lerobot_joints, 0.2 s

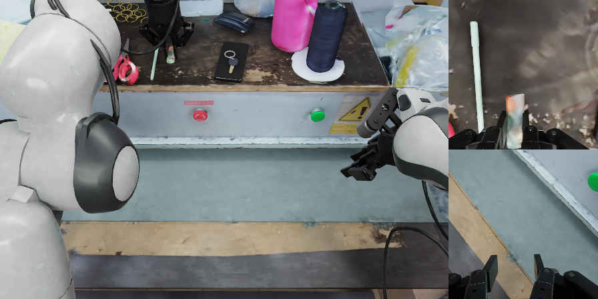R joints 25 -37 -38 -152 2 134 -64, 429 -276 293, 28 35 -89, 79 -62 0, 44. L joints -2 34 -9 -58 5 95 -10, 728 145 365, 6 -1 -100, -2 -100 1, 20. Camera -2 7 933, 59 0 -80, 0 -100 0
{"right_j1.pos": 24.7, "right_j2.pos": -36.9, "right_j3.pos": -38.1, "right_j4.pos": -151.9, "right_j5.pos": 2.1, "right_j6.pos": 134.4, "right_j7.pos": -64.0, "right_grip.pos": 50, "left_j1.pos": -2.5, "left_j2.pos": 34.0, "left_j3.pos": -9.4, "left_j4.pos": -58.4, "left_j5.pos": 5.3, "left_j6.pos": 95.3, "left_j7.pos": -10.2, "left_grip.pos": 22}

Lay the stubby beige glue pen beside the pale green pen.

{"right_j1.pos": 24.7, "right_j2.pos": -36.9, "right_j3.pos": -38.1, "right_j4.pos": -151.9, "right_j5.pos": 2.1, "right_j6.pos": 134.4, "right_j7.pos": -64.0, "right_grip.pos": 50, "left_j1.pos": -3.2, "left_j2.pos": 34.6, "left_j3.pos": -9.0, "left_j4.pos": -60.5, "left_j5.pos": 6.0, "left_j6.pos": 98.5, "left_j7.pos": -12.3, "left_grip.pos": 0}
